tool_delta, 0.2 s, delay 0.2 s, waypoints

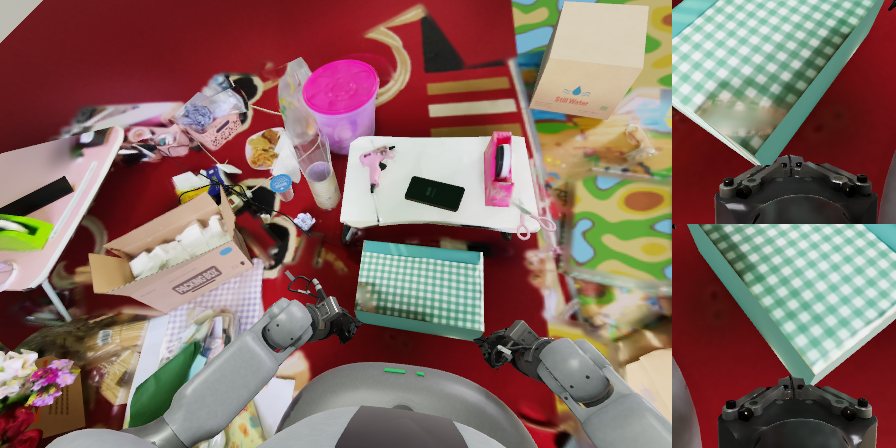R 194 925 157, -31 90 32, 73 1 68, 0. L -93 923 210, 41 89 19, 43 -1 -90, 0. Camera 1013, -15 86 49, 99 17 0

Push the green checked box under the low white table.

R513491506498501503500 L510505505503499496500
